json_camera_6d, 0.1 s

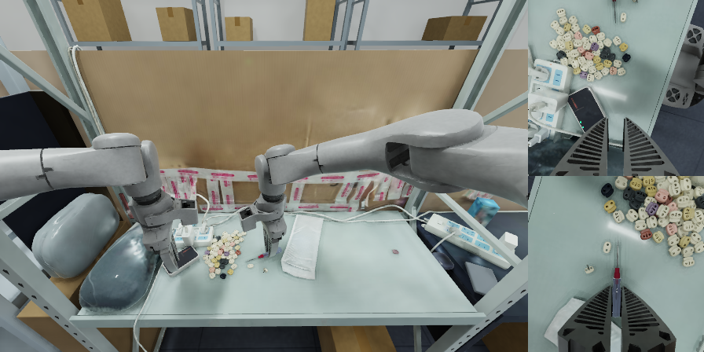R 20 256 724, 0 84 55, -36 -51 78, 15. L -255 247 606, 0 84 55, 29 52 -80, 25. Base. Camera 629, 0 -84 -55
{"right": {"position": [0.020, 0.256, 0.724], "rotation": [-0.934, 0.193, -0.299, -0.356, -0.512, 0.782], "gripper": 0.015}, "left": {"position": [-0.255, 0.247, 0.606], "rotation": [0.958, -0.159, 0.237, 0.286, 0.522, -0.803], "gripper": 0.025}, "base": [0.000, 0.000, 0.000]}

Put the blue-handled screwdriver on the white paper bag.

{"right": {"position": [0.020, 0.251, 0.719], "rotation": [-0.932, 0.195, -0.304, -0.362, -0.511, 0.780], "gripper": 0.009}, "left": {"position": [-0.255, 0.247, 0.606], "rotation": [0.958, -0.160, 0.238, 0.286, 0.521, -0.804], "gripper": 0.026}, "base": [0.000, 0.000, -0.001]}
